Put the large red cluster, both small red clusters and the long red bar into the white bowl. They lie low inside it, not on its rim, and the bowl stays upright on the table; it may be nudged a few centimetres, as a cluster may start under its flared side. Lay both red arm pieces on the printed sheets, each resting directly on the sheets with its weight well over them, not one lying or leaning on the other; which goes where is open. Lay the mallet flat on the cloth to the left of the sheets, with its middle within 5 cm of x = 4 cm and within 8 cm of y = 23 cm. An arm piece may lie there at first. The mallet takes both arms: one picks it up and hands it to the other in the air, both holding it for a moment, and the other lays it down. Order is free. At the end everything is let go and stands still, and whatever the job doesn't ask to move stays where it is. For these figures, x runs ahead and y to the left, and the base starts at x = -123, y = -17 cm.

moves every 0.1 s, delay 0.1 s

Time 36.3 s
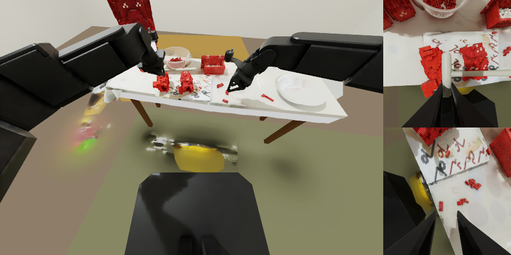C560 R544585349465591521550499587039e619518292 L466576364520590538598485484014e402535293

R499519491 L424487524503495504490
R502509496 L423493520501496504490
R502504497 L421492521502496504490
R502503498 L421493522502495505490
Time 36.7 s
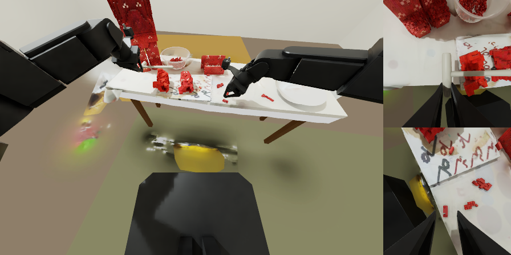C560 R542590347464590523551499586039e619522292 L440577370515591539598491483014e393532285

R502503498 L422494523503494506490
R502503498 L431503521503495505490
R502503498 L438513517502495503490
R502502498 L458528509500495503490
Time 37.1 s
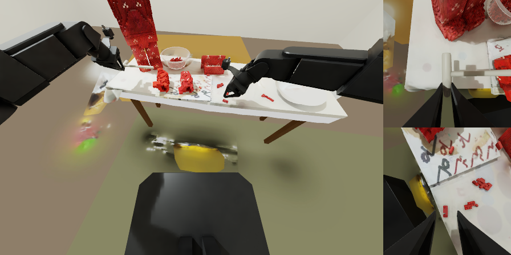C560 R542590347464590522551499586039e619522292 L416580377511590542599496484014e389531281

R501501499 L475539503499496503490
R501500499 L493543498498499503490e507520503
L498541497497499503490e508521503
L506525501
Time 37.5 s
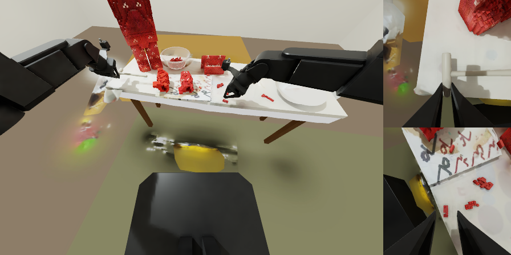C560 R542590347464590522552500586039e619522292 L405593378504590542599501488014e390534281

L504511504
L499502503
L500502501
L501501501500500500522
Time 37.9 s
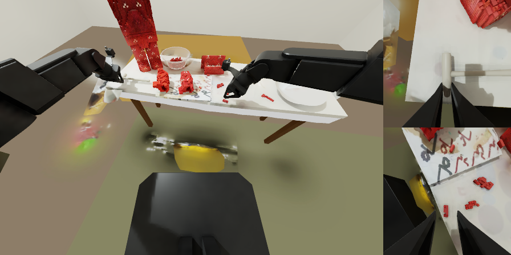C560 R542591347464591522552500586039e619522292 L406598378505590542599500488014e391537282

L501500502500500500522
L501500502500500500520
L502500501
L502500501
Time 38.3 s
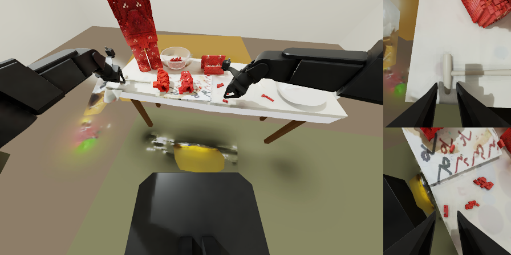C560 R542591347464591522552500586039e619522292 L406598378505591542599500488035e391537282

hold
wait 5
R501506500500500500492 L500493500
R501513499500500500492 L500486500
R502517499500500500489 L500470497
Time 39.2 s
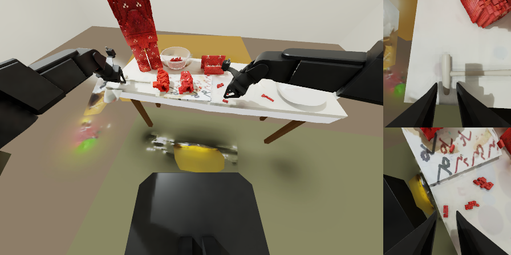C560 R542591347463590523551499586033e619523292 L406598378505591542599500488035e391537282

R502516500499500500493 L498456493
R502512501 L497442490504501500500
R502510504 L493435488505500500500
R500508503 L495444487504501500500
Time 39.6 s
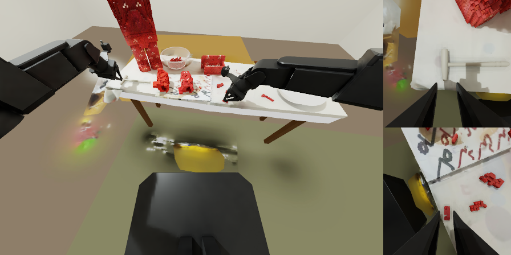C560 R543596346463590522551500586024e619525292 L406588373504592539599500489035e388534279

R500507503 L499453489504501499500
R499506502 L500464492503501499500
R499506502 L499470495503501500500
R499505502 L498477498503500500500
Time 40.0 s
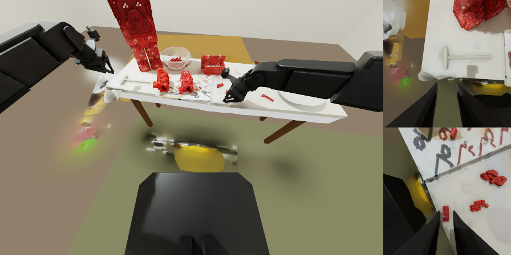C560 R543598346463590522552500586024e619526292 L406577369505592540599500488035e383530274

R499503503 L498481500
R498501503 L497483501
R497501502 L497484501
R497501502 L497484501
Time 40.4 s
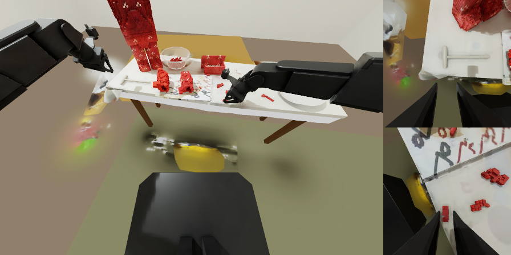C560 R544599346463590522552500585024e619526292 L406576368505591540599500488035e383529273

R497501502 L497487501
R497500501 L499494500
R498500501 L500497500
hold
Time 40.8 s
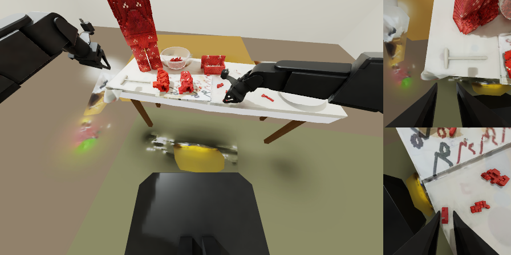C560 R543600346464590522552500585024e618527292 L405573369505591542599500488035e382528273

hold
hold
R499501500
R498503500501499500500
R499503500
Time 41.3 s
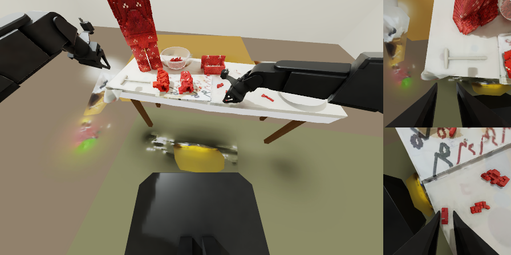C560 R543600347463590523552499586024e618527292 L405572369505591542599500488035e382528273

R500504498
R500505498
R500505498
R500504498
R500504497
R501504497
R500505497
R501505497
R501505497
R500504497
R500503497
R500503497499500499495
R500503497499500499495
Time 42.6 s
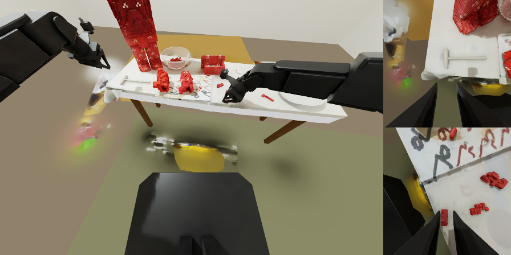C560 R543600347463590523551498586023e618527292 L405572369505591542599500488035e382528273

R500503497499500500494
R501503499499500500494
R501503499499501500494
R502503499499501499494
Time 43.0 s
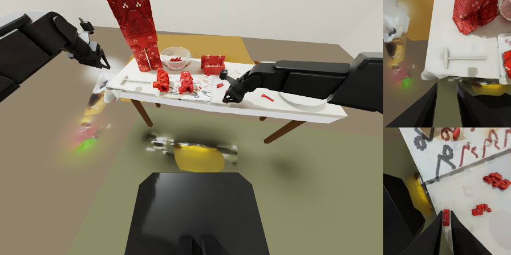C560 R542600346463590523550499587014e618527293 L405572369505591542599500488035e382528273

R502503499499501499495
R503503500499501499495
R503503500500501500495
R503503500500501500495
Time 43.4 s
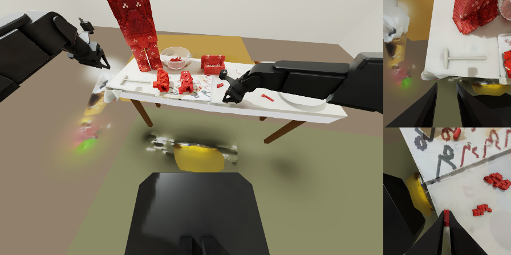C560 R542600346463590523550499587009e618527293 L405572369505591542599500488035e382528273

R504503500499501499495
R504503500499501499507
R504503500
R503503500
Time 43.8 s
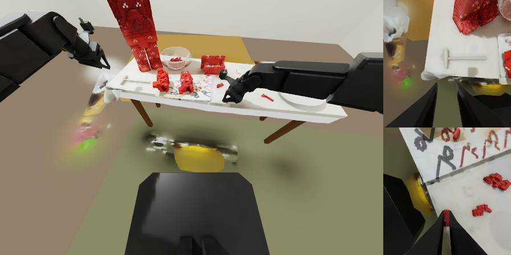C560 R542600346463590523550499587009e618527293 L405572369505591542599500488035e382528273

R503503500
R503503500
R503503500
R503503499
R503503499
R501493500
R499482500500501500500
R508468502501502500500
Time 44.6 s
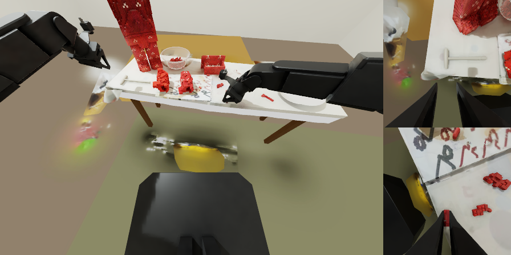C560 R542600346464591522551499586009e618526292 L405572369505591542599500488035e382528272

R516455504502503501500
R540456510504508502500
R559464513504512502500
R570480511501513501500e533494462
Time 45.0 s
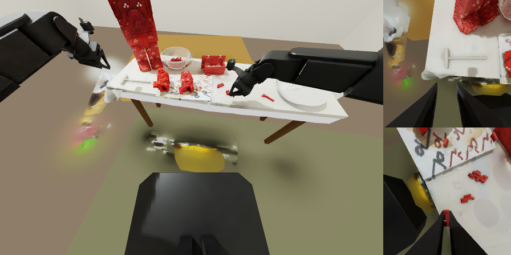C560 R550590347465591524556499583009e623521288 L405572369505591542599500488035e382528273

R570486513502513500500e528498465
R572490517502514501500
R576495513501513500500
R577495514501514500500
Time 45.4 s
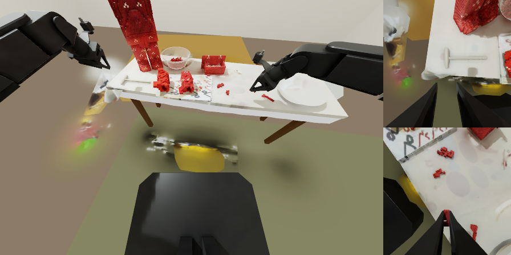C560 R574586351468590529566499575009e632520277 L405572369505591542599500488035e382528273

R577494513501514500500
R576493513501513500500
R577492513501514500500e510502483
R577492513502515501500e508504486
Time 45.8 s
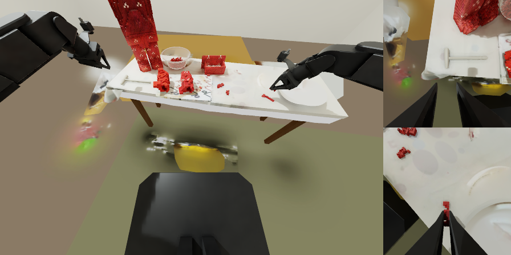C560 R599587355472591532575499567009e636519271 L405572369505591542599500488035e382528273

R575495512502515501500
R566502508501513499500
R554508507501511500500
R531517503501507500500
